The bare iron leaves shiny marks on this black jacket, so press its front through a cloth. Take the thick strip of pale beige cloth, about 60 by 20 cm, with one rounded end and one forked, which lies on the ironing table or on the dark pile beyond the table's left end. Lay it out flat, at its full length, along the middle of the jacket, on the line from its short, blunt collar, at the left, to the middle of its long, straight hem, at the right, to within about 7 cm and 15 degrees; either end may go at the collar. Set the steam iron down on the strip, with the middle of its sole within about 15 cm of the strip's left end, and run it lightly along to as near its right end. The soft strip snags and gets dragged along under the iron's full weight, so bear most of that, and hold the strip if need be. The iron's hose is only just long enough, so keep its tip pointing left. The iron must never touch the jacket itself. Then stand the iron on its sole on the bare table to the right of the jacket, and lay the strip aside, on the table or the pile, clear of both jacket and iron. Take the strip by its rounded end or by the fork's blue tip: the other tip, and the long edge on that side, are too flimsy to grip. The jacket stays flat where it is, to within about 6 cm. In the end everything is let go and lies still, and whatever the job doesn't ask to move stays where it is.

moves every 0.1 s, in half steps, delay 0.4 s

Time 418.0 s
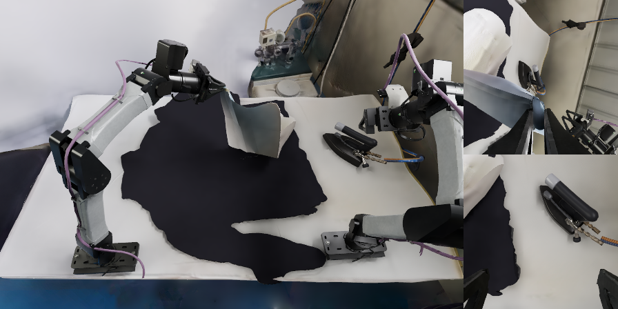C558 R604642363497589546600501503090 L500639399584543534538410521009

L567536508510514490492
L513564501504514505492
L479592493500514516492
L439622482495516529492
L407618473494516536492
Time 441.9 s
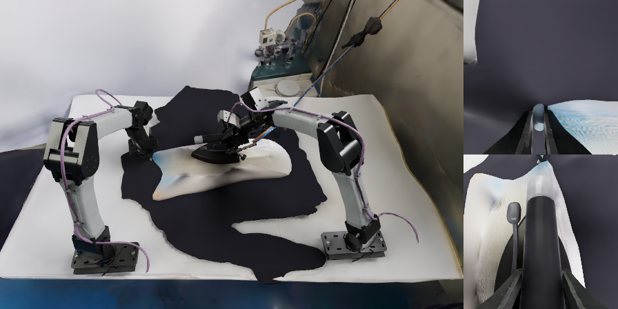C558 R492689389419559492494505600031 L412713380501600500597499525009

R644576443467506472490
R643576441465506473490
R640574439464508475490
R636574434462506474490
R633572430461506476490
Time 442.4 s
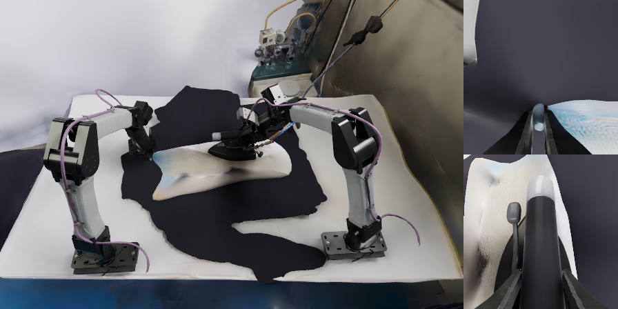C558 R508690392419559494496504600031 L412713380501600500597499525009

R629568426460506477490
R618562421458504481490
R605554419456504484490
R584536421458502488490
R563520421460502494490
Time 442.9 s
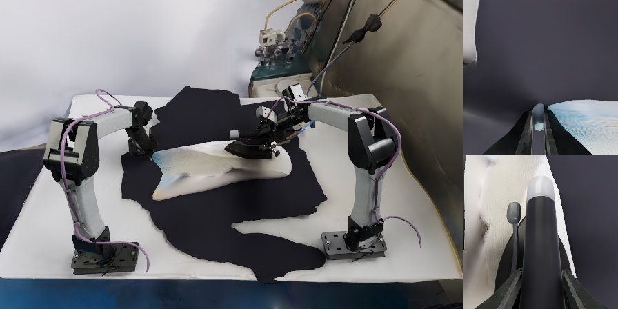C558 R527690394420560500502503600031 L412713380501600500597499525009

R550494423463508497490
R546472427466516499490
R558454434467526502490
R567440446470534504490
R593454461471536507490
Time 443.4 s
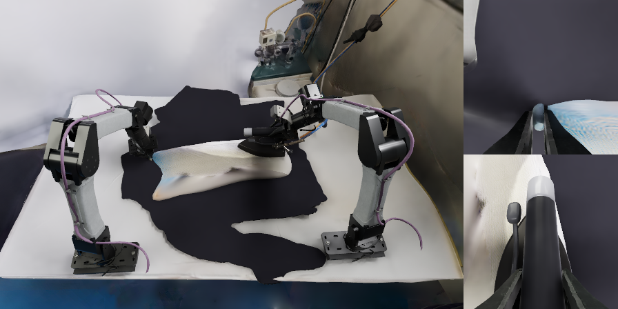C558 R536689395421561504505501600031 L412713380501600500597499525009

R613478470471536507490
R633510476467532506490
R642534472461528508490
R638540463461524512490
R627536457462518515490
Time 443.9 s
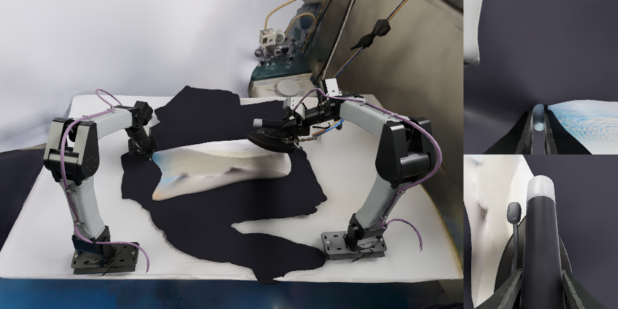C558 R551674395422559523526497597031 L412713380500600500597500525009

R616532457463516521490
R607528461465512526490
R603524471467512530490
R601524476469512535490
R594526475471512534490
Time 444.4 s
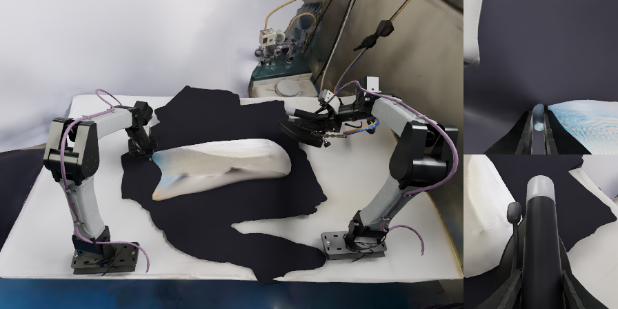C558 R583675400432562538547497588031 L412713380500600500597500525009

R586526473476512535490
R569536467476510535490
R554546466478508536490
R537554463478506536490
R525558464480504535490
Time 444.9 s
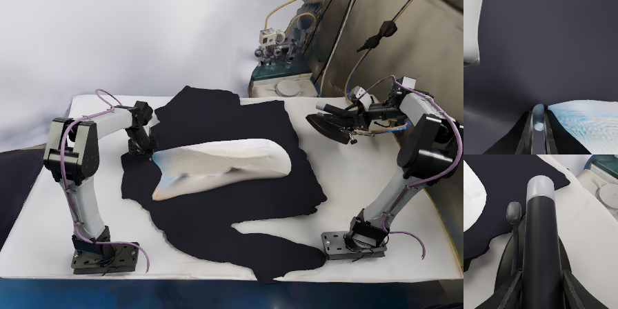C558 R611676405440563549558492581031 L412713380500600500597500525009

R511546467484502532490
R502534471485500531490
R488524468485498531490
R477520467484496532490
R472522464483496534490
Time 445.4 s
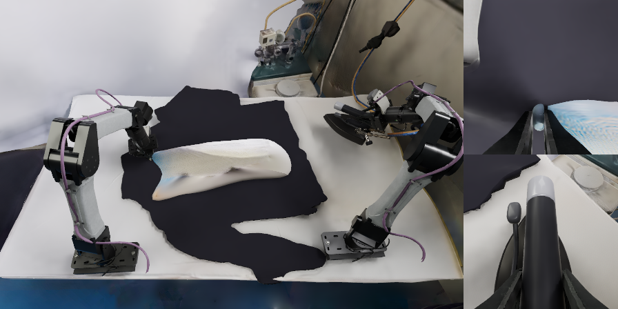C558 R625683407445563555564489577031 L412713380500600500597500525009

R470522460479496537490
R470522460479496537490
R470522460479496537490
R468522459480498535490
R464514462481498533490
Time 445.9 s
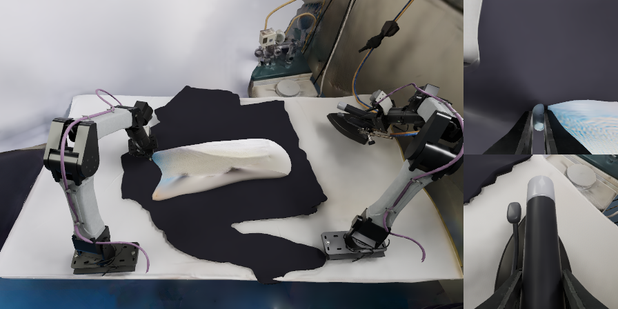C558 R627682408446563556563487576031 L412713380500600500597500525009

R461504464483496530490
R459498468484496528490
R460498469486496529490
R465496473488498525490
R468496480490498522490
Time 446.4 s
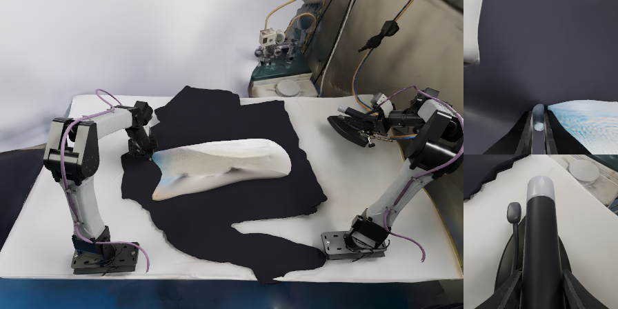C558 R628686406444562554564491576031 L412713380500600500597500525009

R472494484494498519490
R475494488496498519490
R479492493499498518490
R481490496501498514490
R484486500504498514490
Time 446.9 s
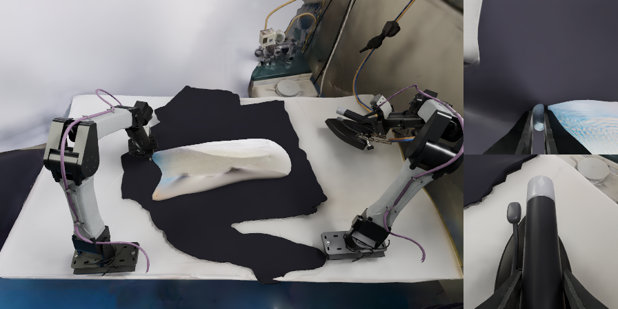C558 R626686403441563551564498577031 L412713380500600500597500525009

R486486504505498512490
R486484504505498512490
R486484504505498512490
R488484505507498513490
R488484505507498513490
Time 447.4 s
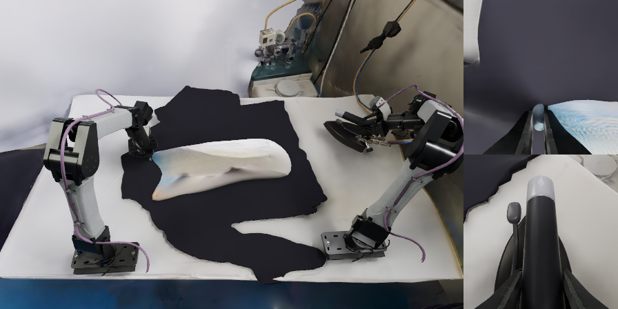C558 R625687402440563549564501577031 L412713380500600500597500525009

R490484506508498511490
R487482507508498511490
R489482508508498511490
R489482508508498511490
R490488506508498511490
R490496506509498509490
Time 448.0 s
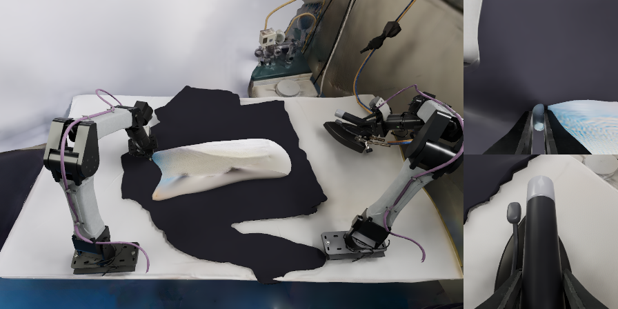C558 R625688402439563548564503577031 L412713380500600500597500525009

R489516508509498509490
R487536507509498509490
R489554503506498510490
R490564501504498509490
R491560495499498506490 L500494500
R493550492496500503490 L498488499
R497548489492500498490 L494472499
R497554485489500496490 L490456497
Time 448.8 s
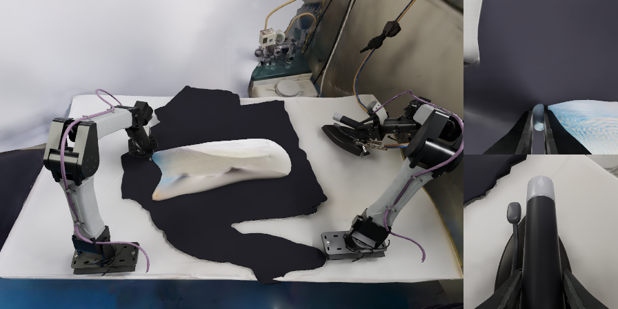C558 R624697401438562548564505576031 L412713380500600500597500525009

R495552484489500496490 L474436492
R496552482486500497490 L458422488503498499492
R496552482486500497490 L429420476504494500492
R496552482486500497490 L407426469503492502492
R496552482486500497490 L385442456503488502492
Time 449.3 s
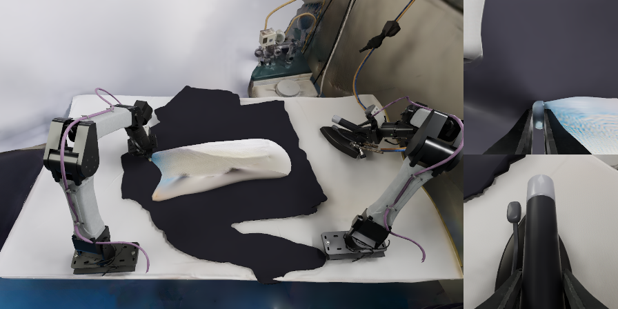C558 R624697402437561549565505576031 L411709379501600498597500525009

R496552482486500497490 L370460441501488503492
R496552482486500497490 L364472433499488502492
R496550482486500497490 L363474434501490503492
R498548483485500494490 L365472438503492504492
R498548483485500494490 L367472439503492504492
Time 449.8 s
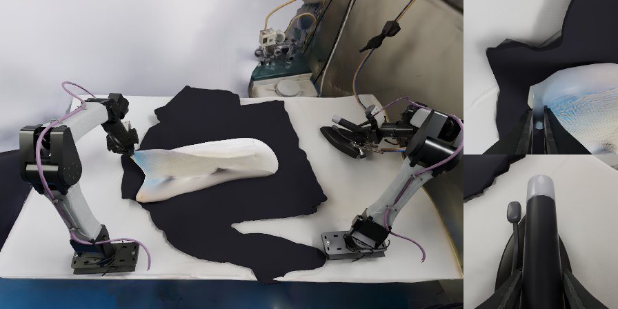C558 R624697402437560550564504576031 L391698372502600499594498534009

R500536488488500493528 L369472440503492504492
R501526494492498493528 L368472437503492504492
R501514498495498493525 L371474436503490504492
R506506501498498492500 L371470439504488505492
R510508499495500488500 L374470443505480507492
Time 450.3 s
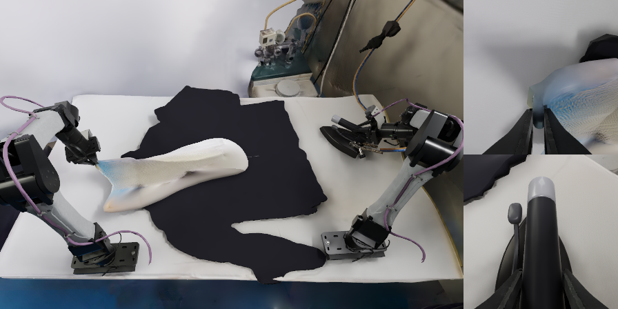C558 R624697402436557551564503576045 L363694359503600499589498546009

R514510496493500487500 L376476444505474507492
R515504494492502486500 L380486440502466505492
R518496492490502485500 L381496438500460504492
R522472489491502483500 L384500437500456504492
R525450484491500483500 L387500436500454504492
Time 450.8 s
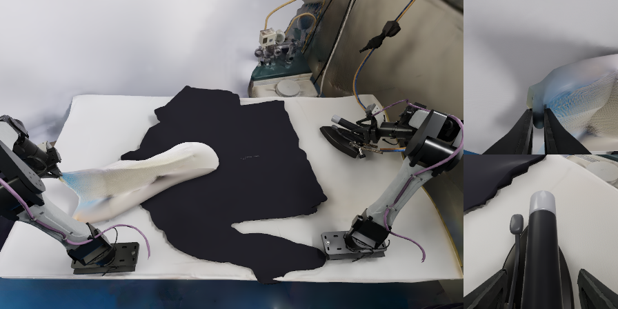C558 R622696403434553553564503577058 L339690345503600501580498560009

R528428479491500483500 L401504440501452507492
R529414473491500483500 L417510444499448506492
R529412468491502483500 L444520453500446504492
R530418464488502484500 L458526460499444506492
R525442464487502486500 L472534464501442507492
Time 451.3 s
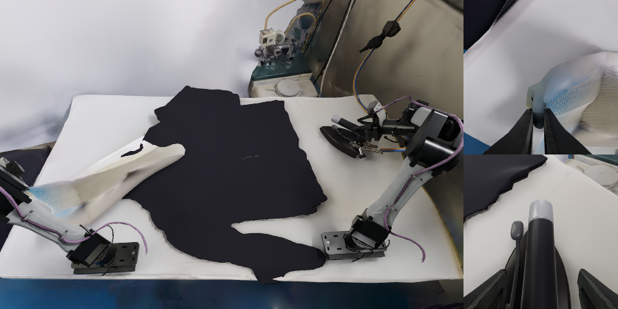C558 R623690404433553552563503577058 L320691332503600501563497578009

R521460466487500486500 L484544463501438507492
R516484468486500485500 L491548463500436509492
R517496470486500485500 L490540465500436512492
R516502475488500484500 L488536473501440514492
R518504476489500482500 L484530475502442517492
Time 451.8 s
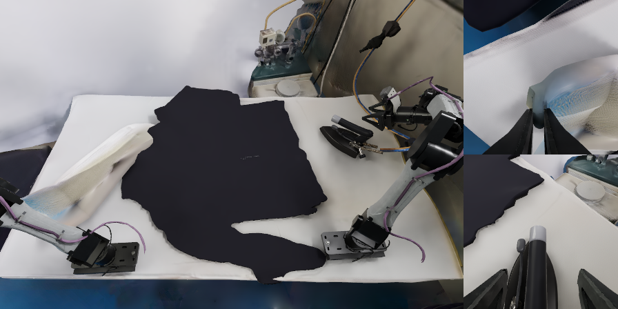C558 R626674404434553553564502577058 L316696322506600500537498593009

R521504480492500482500 L483532481503448520492
R521504480492502482500 L486536485504452518492
R521506482492502482500 L486534492504462518492
R517508486491502483500 L486530497504468518492
R512510491492500486500 L481520501504476518492
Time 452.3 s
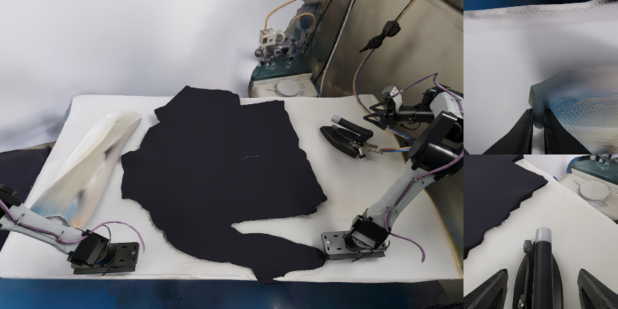C558 R625672402433553552563504578058 L322708316509600498506501600009

R508512493494500490500 L480512503503480515492
R505512496495500493500 L476500505503484515492
R504508497 L477496503504486514492
R501504498 L480496503502488513492
L483496502501490510492
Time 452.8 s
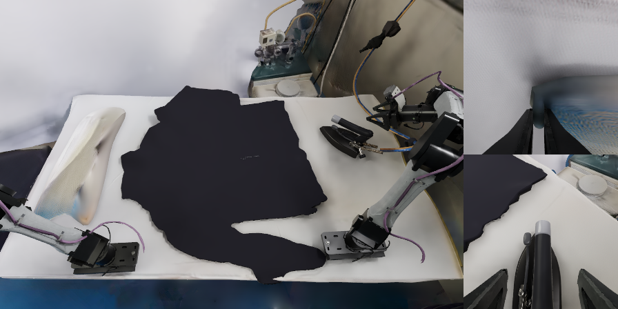C558 R628672400437559550563502577058 L324714315507600499495501600009

L483494502501490510492
L484494500501490510492
L486494501501490510492
L488494500501494507492
L492496498500496504492
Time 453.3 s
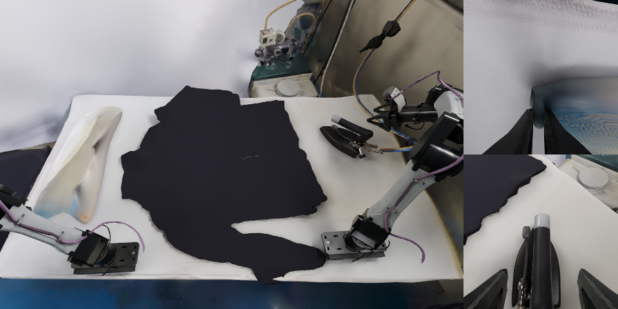C558 R628673400438561550563502577058 L323715315505600500493501600009

L495498497
hold
hold
hold
hold
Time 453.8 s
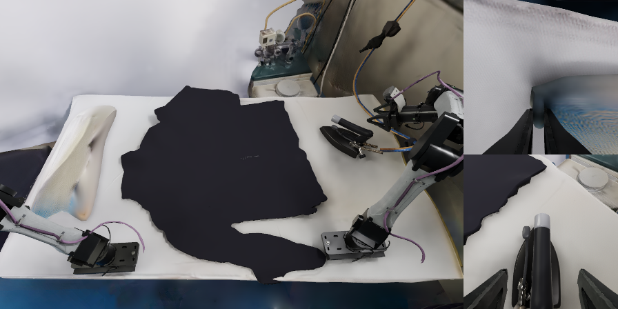C558 R628673400438561550563502577058 L321714315501600501489499599009

hold
L499498497499500502505
hold
L501498498500500500514
L501498498500500500505
L503496499499502497515
L505492503501504498509
L506472506501504498518
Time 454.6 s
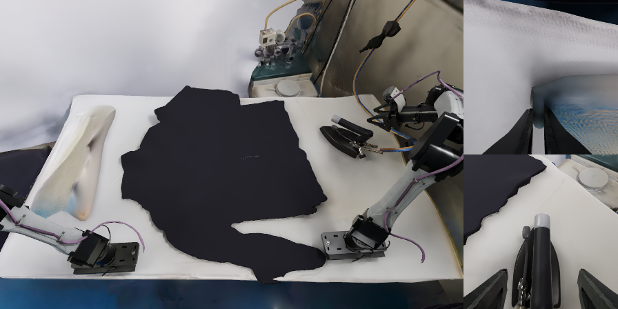C558 R628673400438560550563502577058 L320714315500600500488500599015

L506452506501504498512
L506422506501504498515
L503398506501504498509
L509394505500504496510
L515402502499504493506
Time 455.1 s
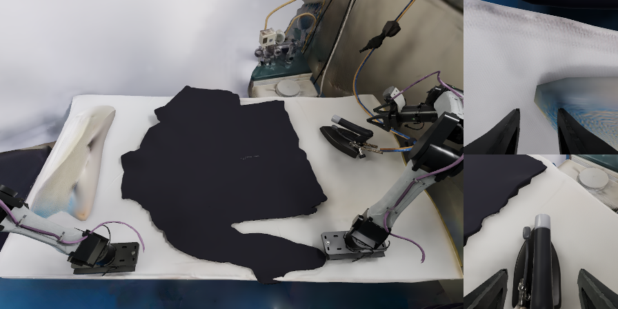C558 R628673400437560550563502577058 L320710314499600500488500599039

L523430499498504487505
L526454499496504486500
L523478499498504487500
L521488500499504490500
L514494503499504493500
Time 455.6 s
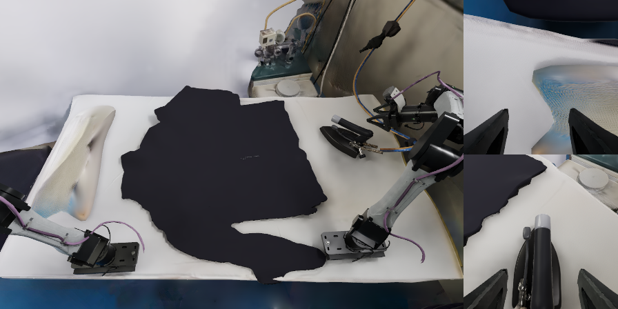C558 R628673400437560550563502577058 L317692315495600502488498599051

L509494505500504496500
L506494506
L505494507
L503494506
L502496508
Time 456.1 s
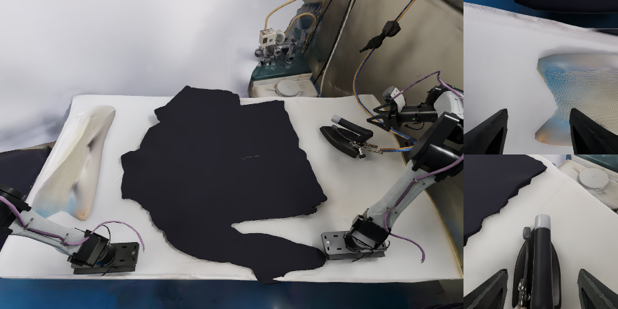C558 R628673400437560550563502577058 L320690314499600500488500599052

L503498506
L503502504
L503502504
L500502504
L500502504
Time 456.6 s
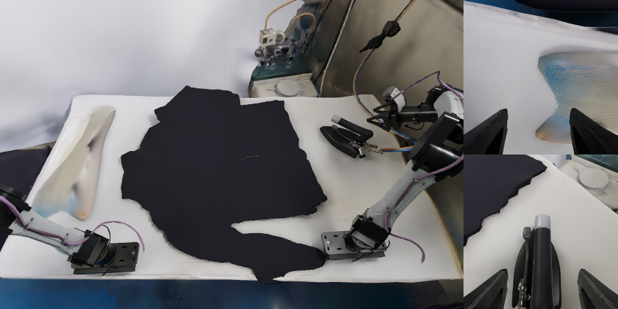C558 R628673400437560550563502577058 L320689314500600500488500599052

L500502504
hold
hold
hold
hold
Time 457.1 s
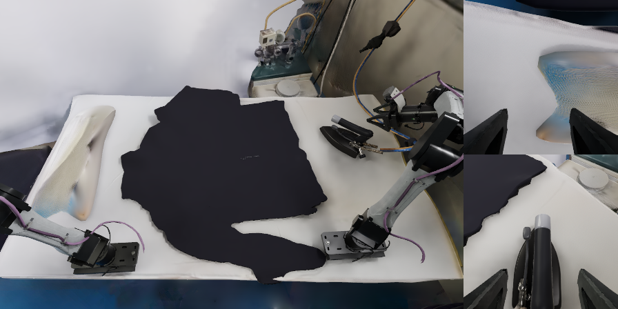C558 R628673400437560550563502577058 L320689314500600500488500599052

hold
hold
hold
hold
hold
